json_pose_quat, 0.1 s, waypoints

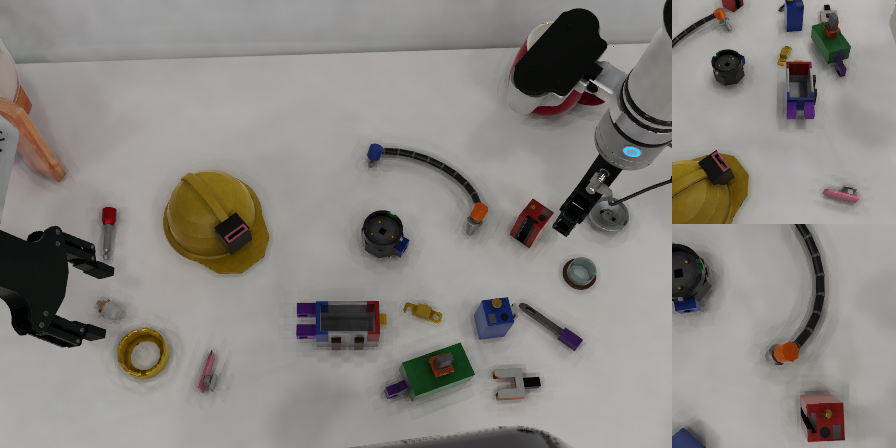R 409 -271 92, 4 -1 -100, 68 -73 4, 46. L 341 207 162, -6 -49 -87, -99 12 0, 51. Camera 98 21 775, 43 -5 -90, -12 -99 0
{"right": {"position": [0.409, -0.271, 0.092], "rotation": [0.014, 0.931, 0.364, 0.018], "gripper": 0.046}, "left": {"position": [0.341, 0.207, 0.162], "rotation": [0.191, 0.641, -0.724, 0.169], "gripper": 0.051}}

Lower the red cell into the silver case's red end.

{"right": {"position": [0.401, -0.261, 0.096], "rotation": [0.001, 0.929, 0.369, 0.003], "gripper": 0.045}, "left": {"rotation": [0.190, 0.641, -0.725, 0.168]}}
